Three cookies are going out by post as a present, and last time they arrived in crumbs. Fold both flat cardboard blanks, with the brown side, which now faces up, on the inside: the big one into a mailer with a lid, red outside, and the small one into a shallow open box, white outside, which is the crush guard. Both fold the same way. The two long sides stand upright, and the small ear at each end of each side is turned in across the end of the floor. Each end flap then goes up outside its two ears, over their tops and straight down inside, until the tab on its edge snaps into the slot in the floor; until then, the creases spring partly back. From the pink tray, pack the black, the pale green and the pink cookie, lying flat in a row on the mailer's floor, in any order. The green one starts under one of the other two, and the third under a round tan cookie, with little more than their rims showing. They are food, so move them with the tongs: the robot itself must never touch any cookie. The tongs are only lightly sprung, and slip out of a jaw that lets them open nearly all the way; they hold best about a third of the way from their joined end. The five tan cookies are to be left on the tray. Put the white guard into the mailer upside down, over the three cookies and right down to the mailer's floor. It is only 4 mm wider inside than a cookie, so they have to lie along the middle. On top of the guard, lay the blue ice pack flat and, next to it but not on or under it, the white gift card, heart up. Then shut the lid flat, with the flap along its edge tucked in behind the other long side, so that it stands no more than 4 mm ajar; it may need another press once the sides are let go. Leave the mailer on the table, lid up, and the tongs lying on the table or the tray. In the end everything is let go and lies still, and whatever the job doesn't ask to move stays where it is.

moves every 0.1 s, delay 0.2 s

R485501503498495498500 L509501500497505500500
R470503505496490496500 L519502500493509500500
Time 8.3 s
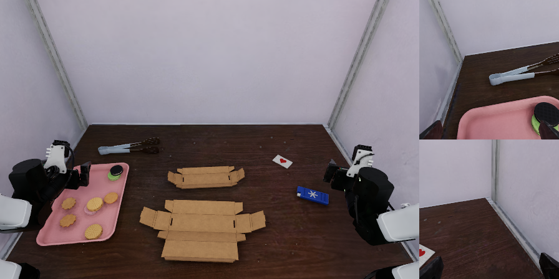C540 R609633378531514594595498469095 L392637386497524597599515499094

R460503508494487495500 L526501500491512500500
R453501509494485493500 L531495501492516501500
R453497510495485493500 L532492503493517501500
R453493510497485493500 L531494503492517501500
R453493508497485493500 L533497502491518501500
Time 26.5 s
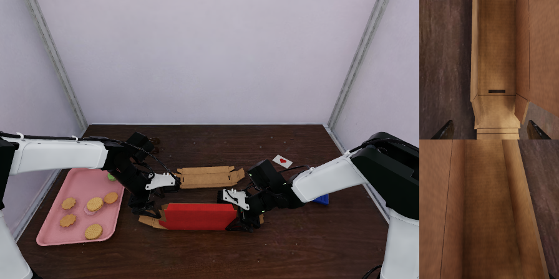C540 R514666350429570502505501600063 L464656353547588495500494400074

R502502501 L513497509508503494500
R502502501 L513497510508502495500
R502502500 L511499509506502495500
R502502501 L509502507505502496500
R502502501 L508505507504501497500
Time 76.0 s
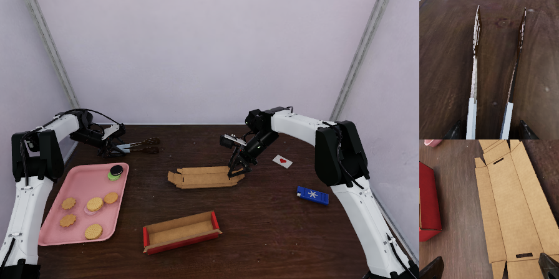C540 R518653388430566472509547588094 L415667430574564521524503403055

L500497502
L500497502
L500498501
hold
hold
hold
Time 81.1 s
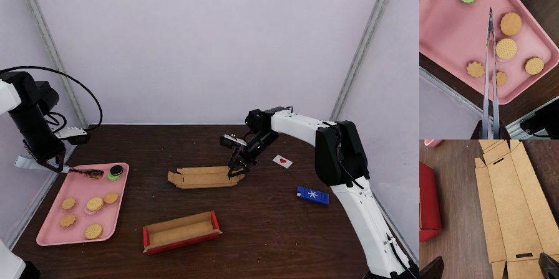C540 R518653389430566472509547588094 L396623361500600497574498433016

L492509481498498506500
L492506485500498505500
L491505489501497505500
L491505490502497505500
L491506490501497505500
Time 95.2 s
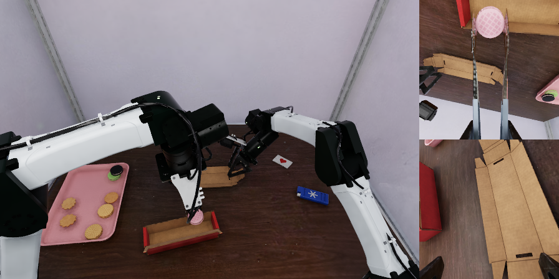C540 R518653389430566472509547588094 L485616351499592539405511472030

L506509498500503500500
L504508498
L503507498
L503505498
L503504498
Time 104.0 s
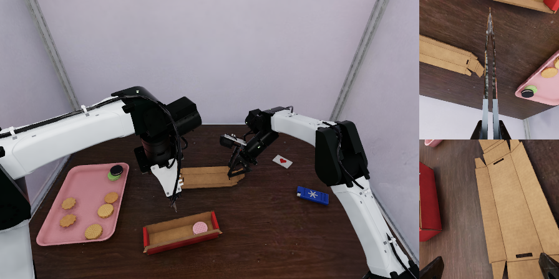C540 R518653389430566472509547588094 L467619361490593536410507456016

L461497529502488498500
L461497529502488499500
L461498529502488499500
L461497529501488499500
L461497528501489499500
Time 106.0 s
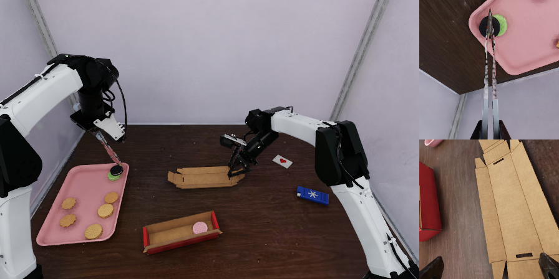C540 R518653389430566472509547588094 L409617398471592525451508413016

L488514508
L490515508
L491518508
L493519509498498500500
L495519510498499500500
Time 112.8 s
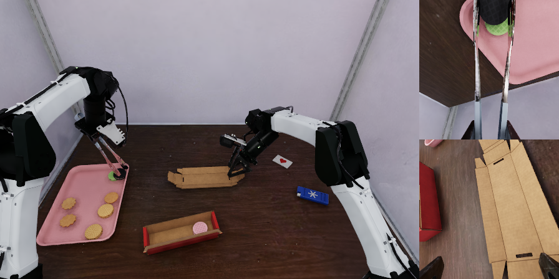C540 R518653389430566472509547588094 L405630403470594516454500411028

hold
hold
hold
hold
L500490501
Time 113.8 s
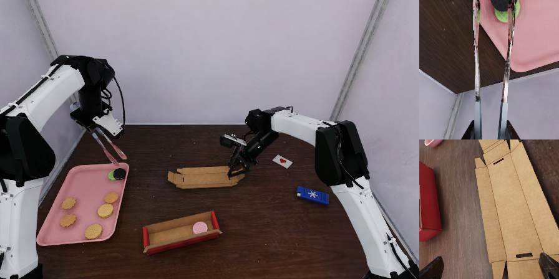C540 R518653389430566472509547588094 L406619406471592525454510412028

L508543526497487473487
L510537528500487472494
L513532530502487471494
L516530534504488470494
L516532535504488469504
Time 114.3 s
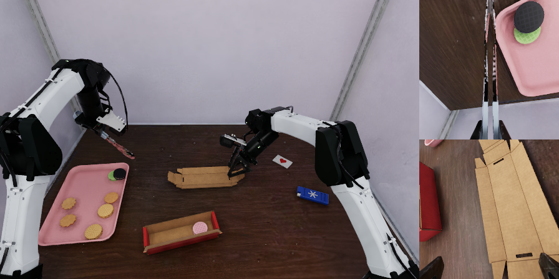C540 R518653389430566472509547588094 L407629411489598519468514406016

L516535535503488469500
L515537534501488468500
L515541532499488468500
L514543528497489468500
L512540524497489468500
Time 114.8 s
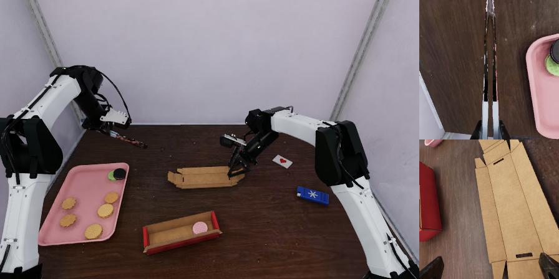C540 R518653389430566472509547588094 L410637420514597522486524404016

L511536519495489468500
L510536514493488468500
L509541509490488468500
L509541507489489469500
L509533505491492475500
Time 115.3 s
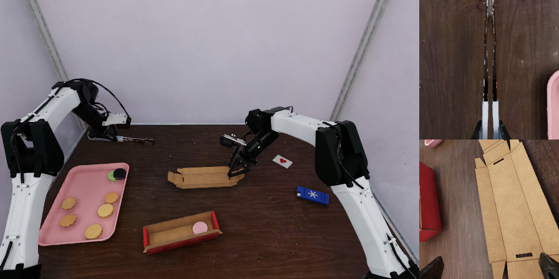C540 R518653389430566472509547588094 L412649425537591521505520402016

L508530504493494481500
L508525504495497486500
L507521504497498488500
L506523503497498489500
L505523503497498490500
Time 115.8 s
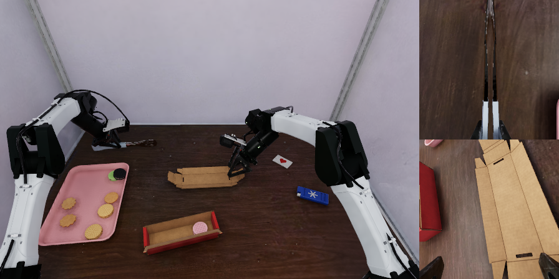C540 R518653389430566472509547588094 L412657426549585517516510402016

L505522503497498490500
L505522501496498490500
L504524500496498491500
L504524500496499491500
L504520501496499491500
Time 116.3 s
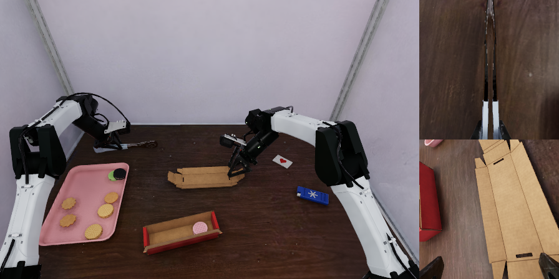C540 R518653389430566472509547588094 L413660427550585516516509402016

L504519500496499491500
L504516500497499491500
L504511499497499491500
L504509499497499491540
L504509499497499491540
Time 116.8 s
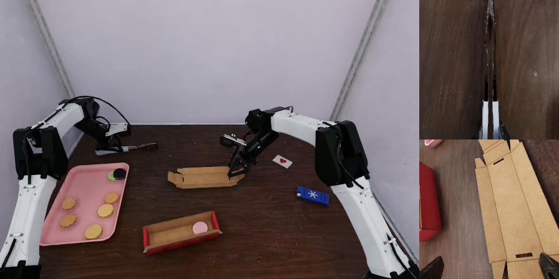C540 R518653389430566472509547588094 L413663427550585516516508402016

L504509499498499492529
L502507499498499494500
L502504499499499496500
L502504498499499497500
L502505498
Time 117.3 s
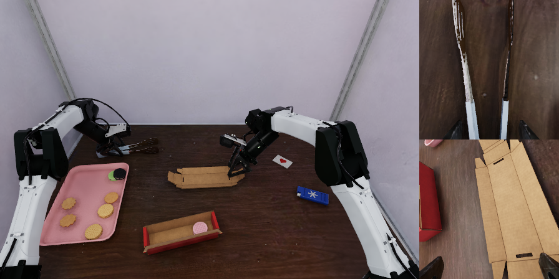C540 R518653389430566472509547588094 L413665427556582515517506402055

L501503499
L499497502
L499495503502500497500
L500495502502501492500
L500495501503501488500
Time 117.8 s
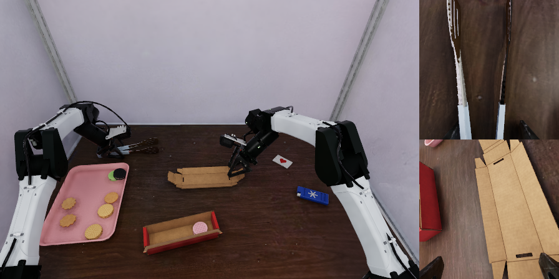C540 R518653389430566472509547588094 L414667426558580514518503402055

L500497501503501485500
L501500501503502484500
L503502500503503483500
L505504499503503487500
L505501500503503492500
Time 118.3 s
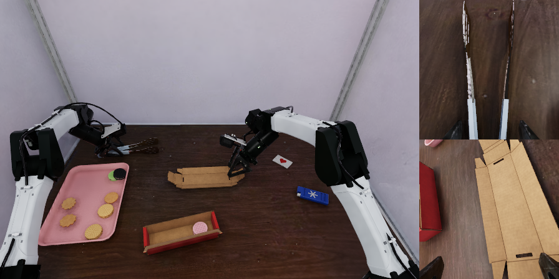C540 R518653389430566472509547588094 L413665427568571516521502402055

L504497501504503496500
L503497500503503498500
L502498500503503499500
L502498500503502499500
hold
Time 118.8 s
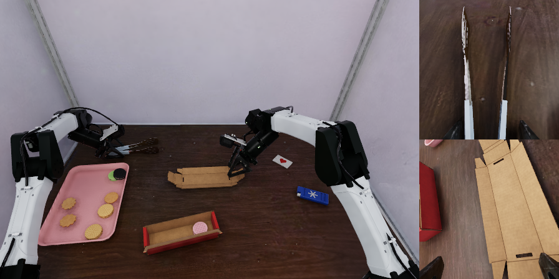C540 R518653389430566472509547588094 L414666427574565516520501402055

hold
hold
hold
hold
hold
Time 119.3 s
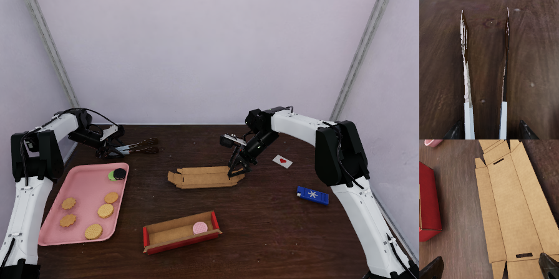C540 R518653389430566472509547588094 L415666427575564516519503402055

L500497500
L499496501
L499496501
L499496501
L499496501
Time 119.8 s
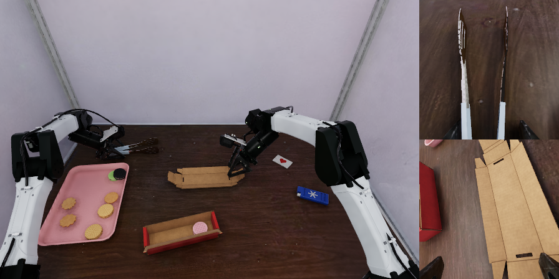C540 R518653389430566472509547588094 L415667426576563516519502402055

L498497503
L497496505502499501500
L497496505
L498498505
L498499503501499501460
L498499503500499501460
L498499503500499501468
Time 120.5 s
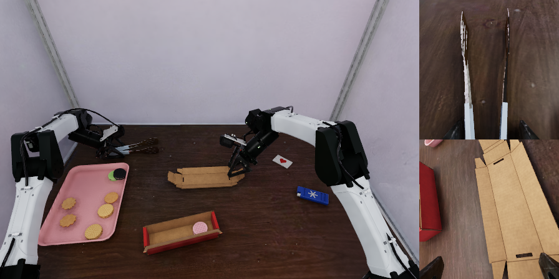C540 R518653389430566472509547588094 L415666427576563517519504402049

L498499502500499501492
L498499502501499501494
L498499502500499501495
L498499502500499501495
L498499501500500501505
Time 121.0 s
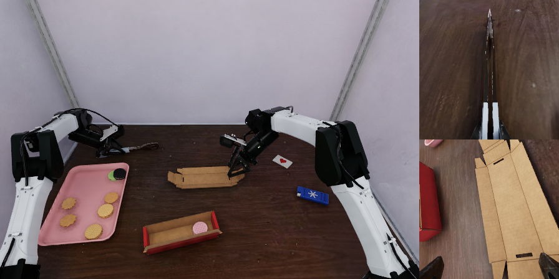C540 R518653389430566472509547588094 L415666427576563517519504402015

L498499501
hold
L499503499
L500505497
L500505497
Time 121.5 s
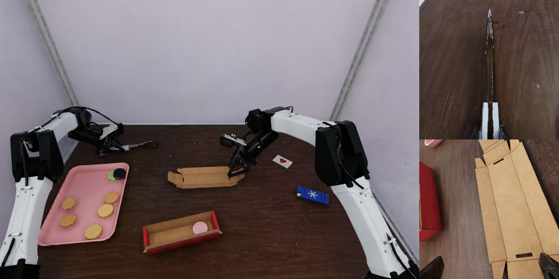C540 R518653389430566472509547588094 L414664429575564519519507402015

L500505498
L500505498
L500505498
L500505499
L500505499
L501504499
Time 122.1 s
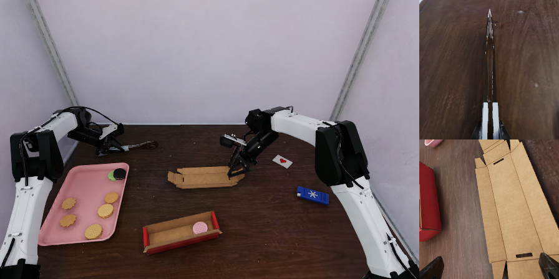C540 R518653389430566472509547588094 L414664428575564518519506402015

L501504499
L501502500
hold
hold
hold
hold
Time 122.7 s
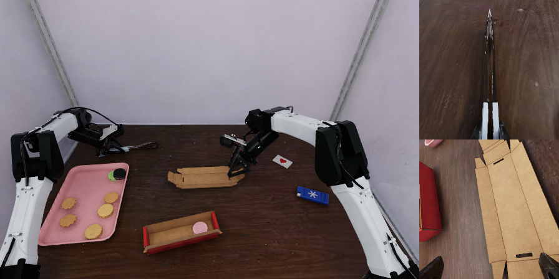C540 R518653389430566472509547588094 L414665428575564518519505402015

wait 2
L500481501503501506500
L500462501506501512500
L500446500510502518500
L501431500513503524500
L500422493513504527500
L501424486510504529500
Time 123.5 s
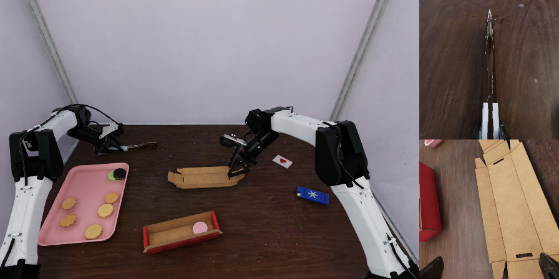C540 R518653389430566472509547588094 L413662428569570519518509402015

L498436477506503530500
L494445473503503531500
L491453469501502531500
L491458468500502531500
L491460467500502531500
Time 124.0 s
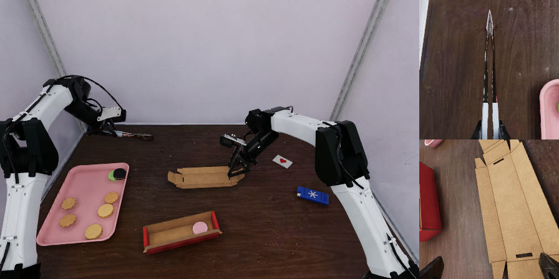C540 R518653389430566472509547588094 L413640423545586523508521403015

L492460467501503531500
L493460467501503532500
L495461467502503532500
L496466466501503532500
L495469465501502532500
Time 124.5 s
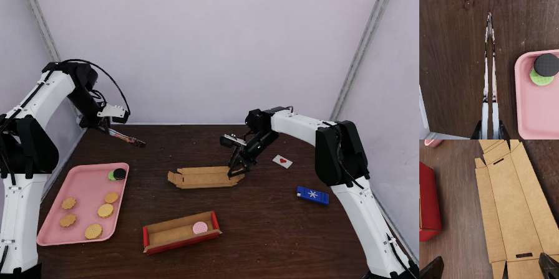C540 R518653389430566472509547588094 L412630414515597520497521402015

L495471465502502533500
L495473465503501533500
L496474465505501533500
L496474467506500532500
L493477478506499524500
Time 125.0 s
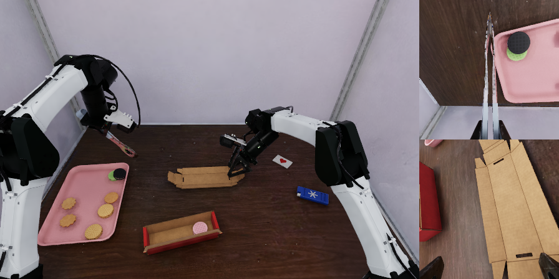C540 R518653389430566472509547588094 L415623401480596518480514403015

L490480482507498521500
L489485482505498519500
L487487484504497516500
L490489490505498512500
L492492494505498508500
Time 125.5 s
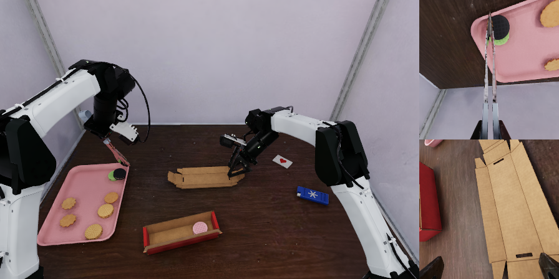C540 R518653389430566472509547588094 L415621393460590519474509404015

L492496494504498507500
L493496498504498506500
L494495500505498505500
L496496502505498505500
L496499503504498505500
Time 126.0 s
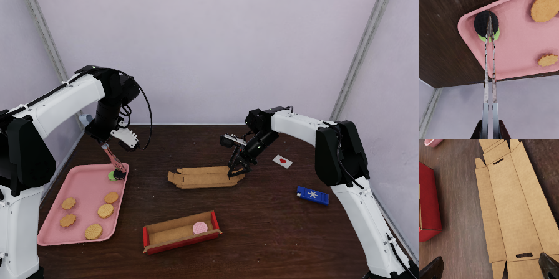C540 R518653389430566472509547588094 L415623391456588517473505404015

L496499502503498505500
L496499502503499505500
L496499502503499505500
L496499502503499505519
L496499502503499505519
L496499502503499505514
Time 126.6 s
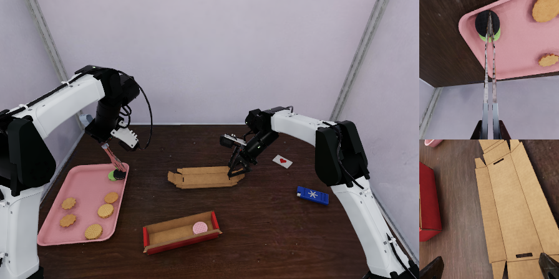C540 R518653389430566472509547588094 L415623392456588517474506404017

L497500501503499504500
L498499501502499503500
L499498501
L500496501
L501497500
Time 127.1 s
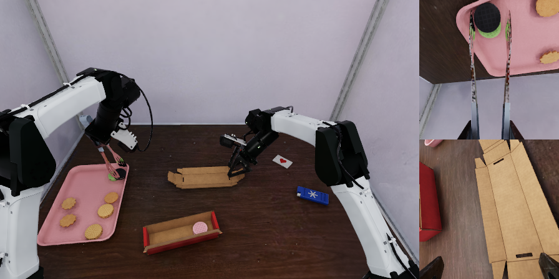C540 R518653389430566472509547588094 L413624392452586518475506403034

L501497500
L501498500
L501498500
L500498500
L500498500
L500498500
L501498500
L501498500
L501498500
L500498500
L501498500
L501498500
L501498500
L501498500
L501498500
L501498500
hold
L500501502
L499503504
L499504504499500500500
L500506504
L501510504497500501500
L500512503496500501500
